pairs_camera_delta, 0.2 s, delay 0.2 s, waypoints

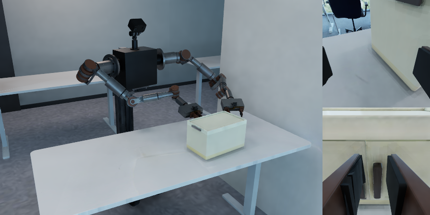R 250 70 1896, 53 50 -69, -84 19 -51, 20. L 500 48 1980, 4 65 -76, -100 1 -4, 72. Base. Camera 869, 0 -94 -34

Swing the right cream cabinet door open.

R: position x=+1 y=+20 z=+2 | L: rotation rx=+0.1 ry=+0.1 rz=+0.1 | base forward=+0 left=+0 turn_left=-0.1
